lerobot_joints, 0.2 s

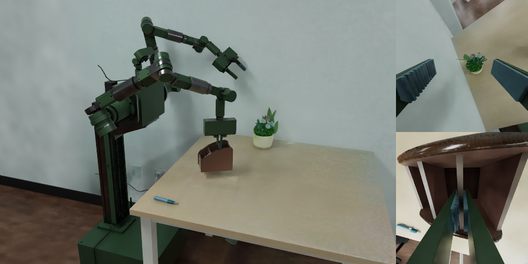R joints 30 95 -39 -69 137 69 -65, 478 -93 140, 0 0 -100, 87 48 0, 6. L joints 89 -110 -62 -118 -64 -37 -86, 455 370 431, 78 1 -63, -31 -86 -40, 86. Camera 946 -1674 827, -32 88 -34, 94 34 0
{"right_j1.pos": 30.3, "right_j2.pos": 94.9, "right_j3.pos": -39.0, "right_j4.pos": -69.0, "right_j5.pos": 136.7, "right_j6.pos": 68.9, "right_j7.pos": -65.0, "right_grip.pos": 6, "left_j1.pos": 88.5, "left_j2.pos": -109.7, "left_j3.pos": -62.1, "left_j4.pos": -118.1, "left_j5.pos": -64.0, "left_j6.pos": -37.1, "left_j7.pos": -85.8, "left_grip.pos": 100}

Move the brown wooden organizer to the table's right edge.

{"right_j1.pos": 30.9, "right_j2.pos": 91.8, "right_j3.pos": -41.7, "right_j4.pos": -69.3, "right_j5.pos": 137.1, "right_j6.pos": 68.3, "right_j7.pos": -57.9, "right_grip.pos": 0, "left_j1.pos": 88.5, "left_j2.pos": -109.7, "left_j3.pos": -62.1, "left_j4.pos": -118.1, "left_j5.pos": -64.0, "left_j6.pos": -37.1, "left_j7.pos": -85.8, "left_grip.pos": 100}
